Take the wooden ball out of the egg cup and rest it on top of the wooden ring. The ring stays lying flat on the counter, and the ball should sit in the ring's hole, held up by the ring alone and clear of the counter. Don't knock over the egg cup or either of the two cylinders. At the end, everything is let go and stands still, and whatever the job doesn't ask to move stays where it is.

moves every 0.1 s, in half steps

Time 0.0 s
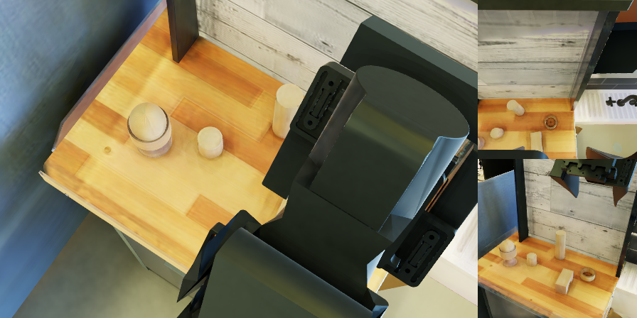C571 R526630290541569559583499444073

R478514504496496502500
R455528508495492503500
R433542512491488504500
R422560508487490506500
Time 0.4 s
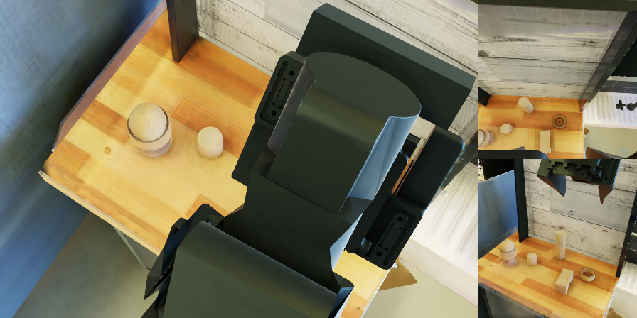C571 R518631293536569562587499450073

R424570503484492508500
R428574503484494508494
R429572505484496508494
R432572506485496505500
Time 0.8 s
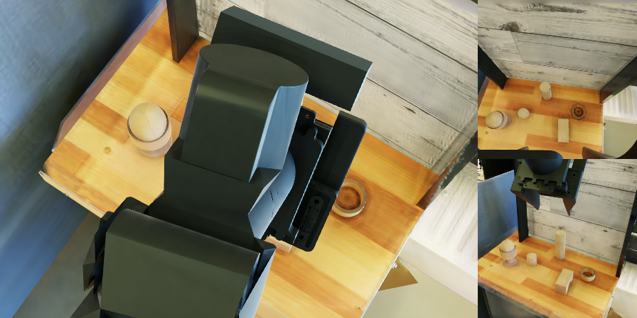C571 R507638295530574561590499457064

R433574512483496506500
R436580515483496506500
R437584517480498505500
R439586520480496505496
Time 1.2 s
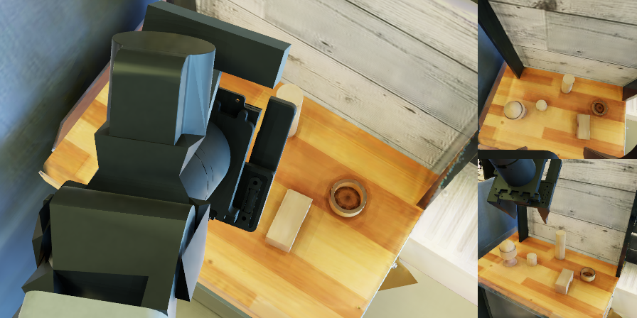C571 R493645299523578559594499465066

R441584524480496505500
R443584525482496504500
R448582531482496504500
R451578537484494503500
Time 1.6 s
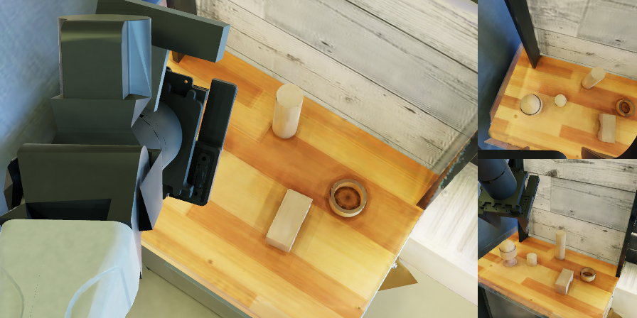C571 R484656305517583554596499471062

R458570538486496502500
R472544533492498502500
R478528537496498502500
R485522538499498503500
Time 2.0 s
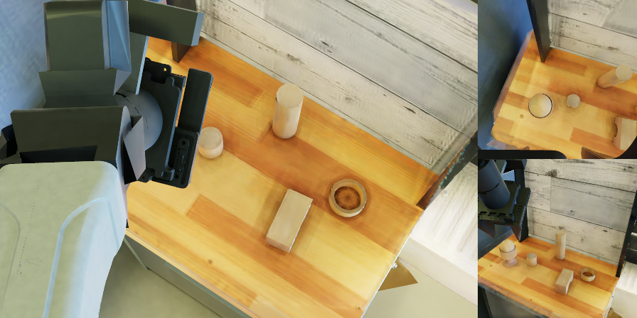C571 R479662310514585550597499474062

R484528536496498502500
R482532527493496503500
R481530520493496503500
R484524512495496503500
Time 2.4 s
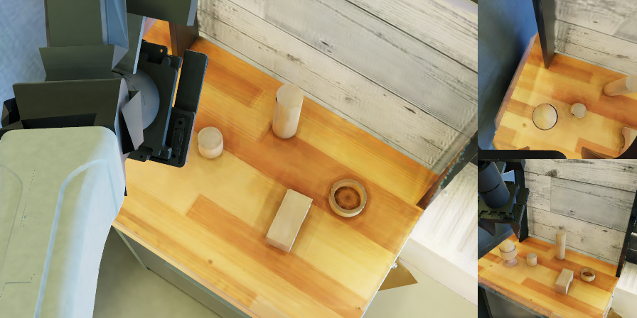C571 R478664314514586549597499475062

R485522511495496503500
R488524512493496503500
R487526515493496503500
R486528513493496503500
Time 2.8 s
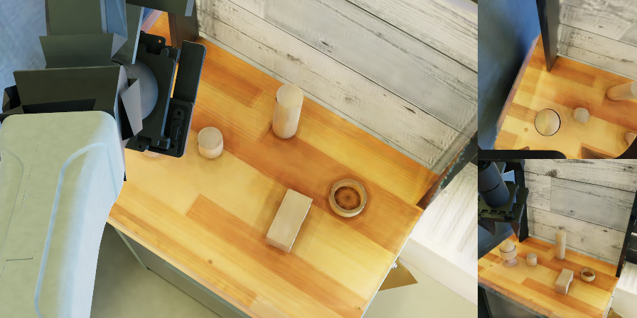C571 R478665316514586549597499476062

R486526509493496503500
R489522505493496503500
R488520503495496503500
R488518499495496503500
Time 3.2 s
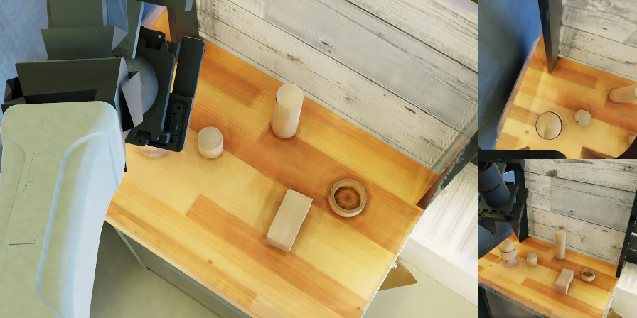C571 R477666318513586549597499476062

R489520496495496503500
R489520496495496503500
R489520496495496503500
R491520495495496503500
R494514496494498501500
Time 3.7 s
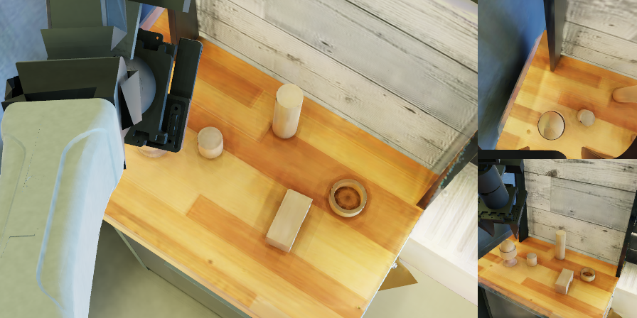C571 R476668318512587548597500477062

R496508497
R499504498
hold
hold
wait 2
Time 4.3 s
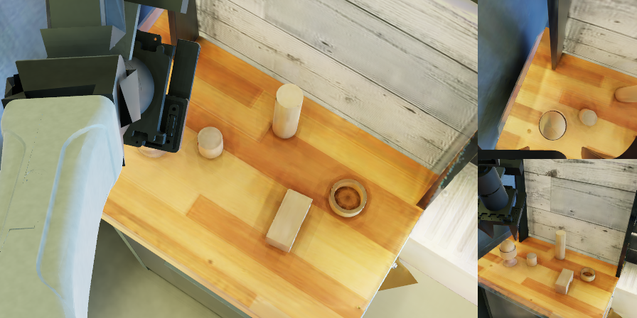C571 R476668318511587547597500477062

hold
R502500495
R502502495
R502502495
R502502495
R502502495
R502502495
R500502496
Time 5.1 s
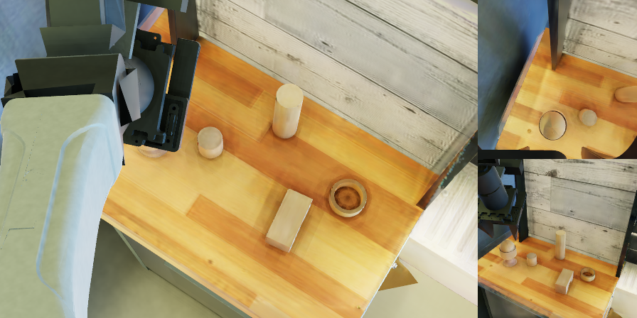C571 R476668318511588547597500477062

hold
hold
hold
R501512517
R502522532
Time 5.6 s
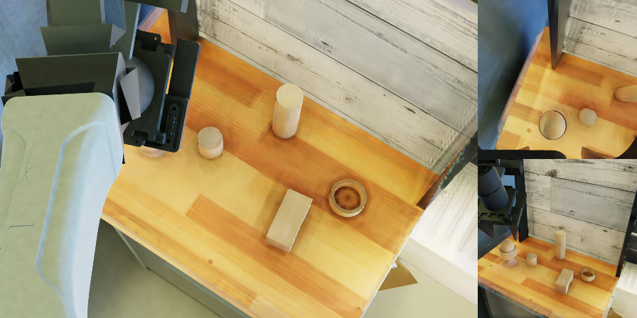C571 R476669318511588546597499477062

R501526539
R502526532
R504520527507500501500
R504516527512500501500
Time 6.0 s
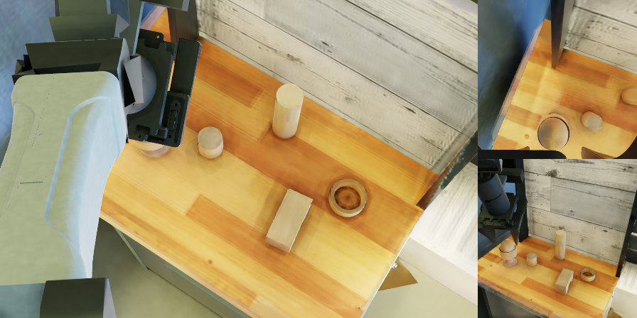C571 R476674320512590543597498477062

R503516530512500501500
R503516525511500499500
R504522518507500501500
R504522513507500501500
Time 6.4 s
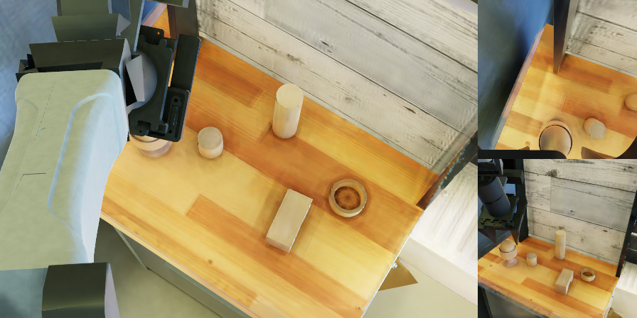C571 R476676322511589544597499477062

R505524511507500501500
R503524507506500499495
R504524505504500500495
R504520505504500500493
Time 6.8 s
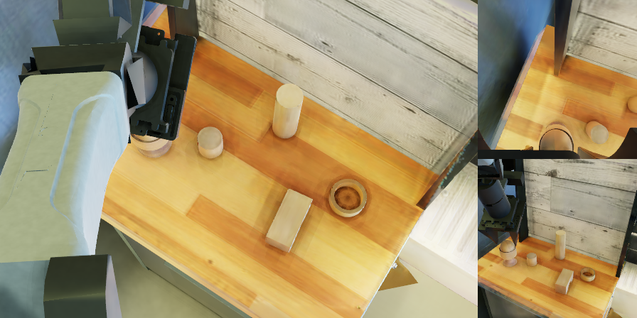C571 R476677323511588545597499477054

R504518505
R504516503
R505516502
R504516500
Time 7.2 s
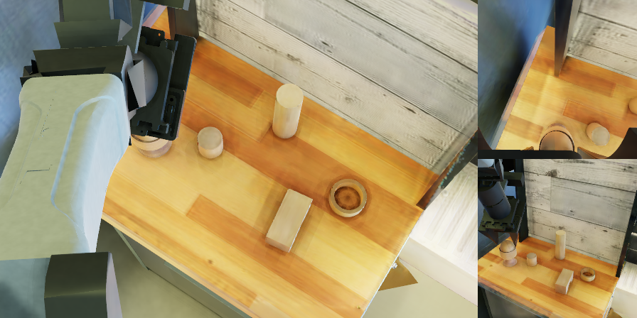C571 R476678323511588546597499477052

R504512500
R502506504
R501500506503498501476
R500500504502498499476
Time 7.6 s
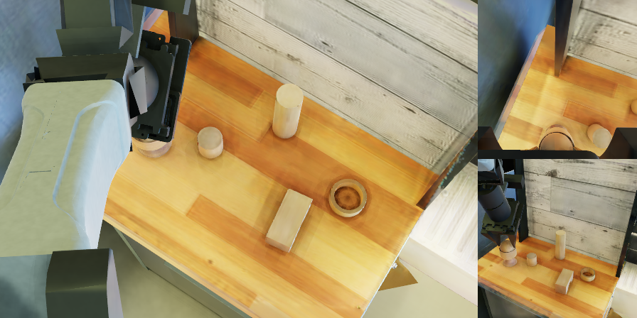C571 R476679324511587547598499478039

R500500500500500500487
R501500497498500501493
R501500497498500501493
R501500497498500501493
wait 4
R499492498
R500484500
R501470502
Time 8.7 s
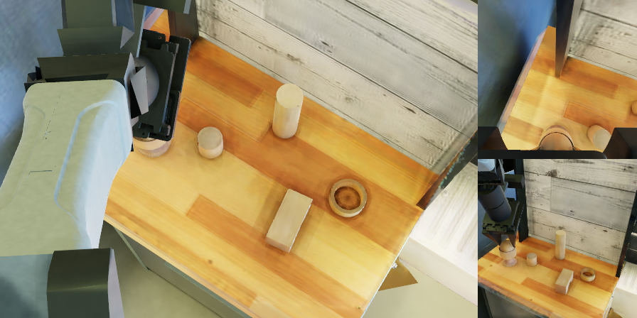C571 R476679324511587547598500478036

R501456502
R500438504
R501424506
R522418490505504497490
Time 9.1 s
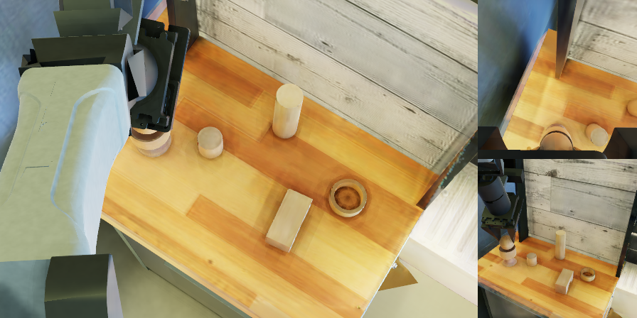C571 R476675324511588546598500478036

R543414473507508497490
R565424456513516494490
R577440448516520492490
R578462441515522490490
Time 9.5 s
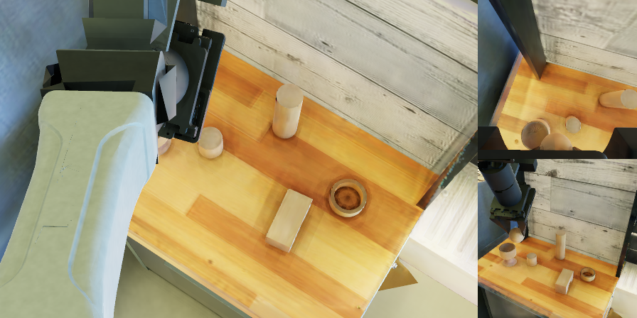C571 R485667318515586548596500470036

R578476450516524488490
R580474464522526485490
R584468471528526484490
R588468476532526483490
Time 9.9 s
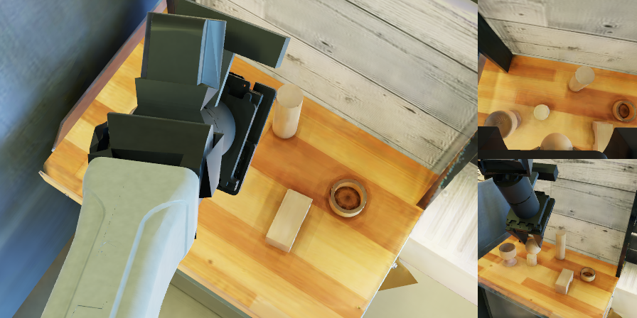C571 R496668308523585548591499459036

R591470477531528481490
R587472478531526481490
R587478478530526479490
R585482479530526479490
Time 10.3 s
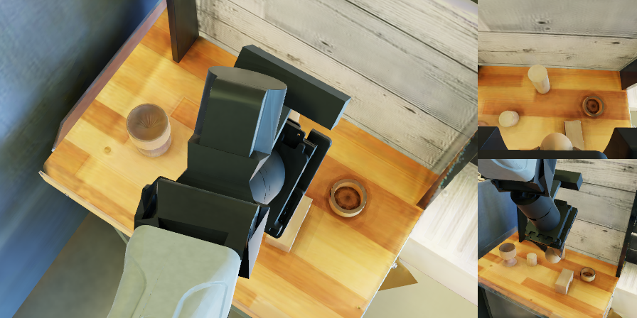C571 R508670301533579551585499447036

R580484482528524480490
R560476496524518482490
R550476503523516483490
R545476505523514483490
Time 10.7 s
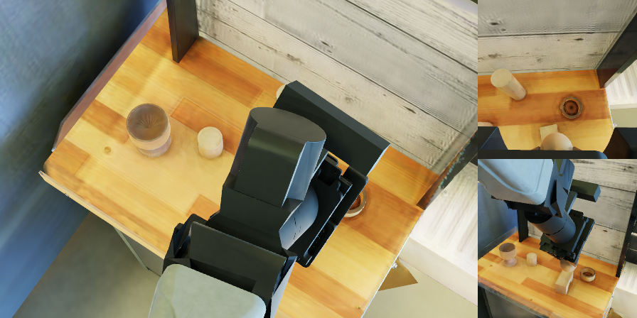C571 R516673297541575552579499439036

R543482502522514485490
R541484498519514484490
R537478502517512485490
R528474507515508486490
